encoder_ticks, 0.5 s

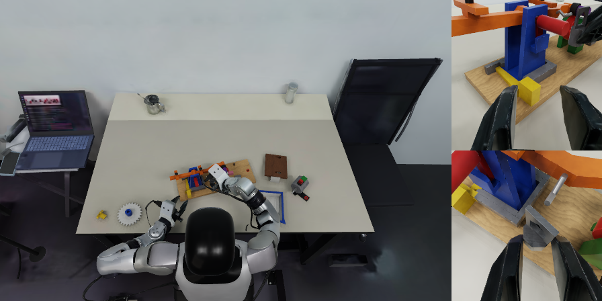R joints -55 -23 28 -1 47 74 0, 345 8 76, 45 51 -73, 75 -66 0, 21. L joints -5 72 -51 -18 -47 -30 18, 266 132 78, 87 -47 -18, -47 -88 0, 33. Camera -180 -18 1068, 57 -2 -82, 0 -100 2
1419,1787,2367,2039,2587,2888,2043,21,1995,2862,1466,1843,1518,1707,2247,33

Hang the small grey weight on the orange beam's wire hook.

1401,1792,2373,2060,2585,2882,2053,0,1995,2862,1466,1843,1518,1707,2247,34
